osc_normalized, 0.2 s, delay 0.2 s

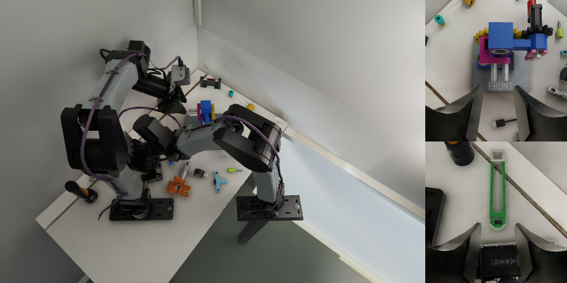R 133 249 62, -12 86 -50, 99 14 -1, 43. L 290 66 176, 3 -82 -57, -100 -3 -1, 40. Camera -192 -8 837, 47 -2 -88, -2 -100 1

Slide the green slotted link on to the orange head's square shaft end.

[0.000, 0.020, -0.014, 0.004, -0.002, 0.000, 0.00, 0.000, 0.000, 0.000, 0.000, 0.000, 0.000, 0.08]
